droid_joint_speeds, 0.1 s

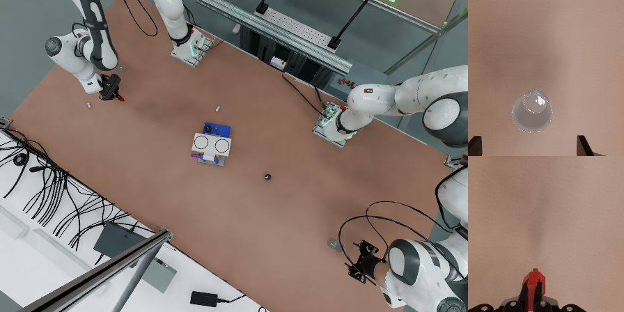R joints -30 8 20 -137 -7 145 -102, 489 -622 97, -2 -2 -100, 99 12 -2, 9. L joints 25 22 0 -108 -3 129 -64, 573 776 151, 0 0 -100, 100 -1 0, 89. Camera 594 201 971, -16 -10 -98, -51 86 -1

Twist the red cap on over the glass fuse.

[0.16, -0.41, 0.27, -0.15, 0.21, -0.23, 0.21, 1.00, 0.00, 0.00, 0.00, 0.00, 0.00, 0.00, 0.00, 0.00]
